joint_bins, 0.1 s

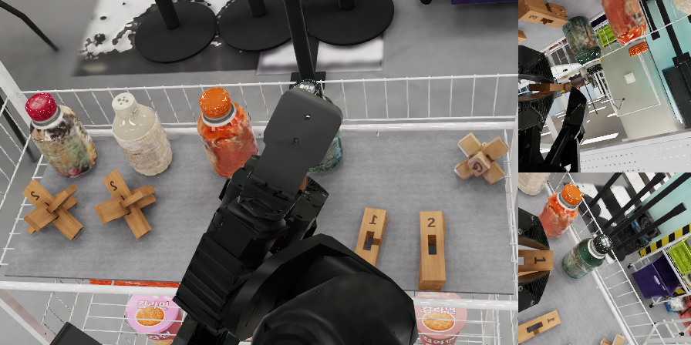R joints -20 -19 39 -106 -79 16 -70, 560 -61 147, 77 2 -64, -30 -88 -38, 24. L joints -3 12 -55 -84 82 -38 -5, 504 -38 135, 94 -33 8, -20 -32 93, 8. Camera 151 -202 733, 56 24 -79, 14 -97 -19

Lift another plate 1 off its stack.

128 128 128 128 128 128 128 113 128 128 128 128 128 128 128 0
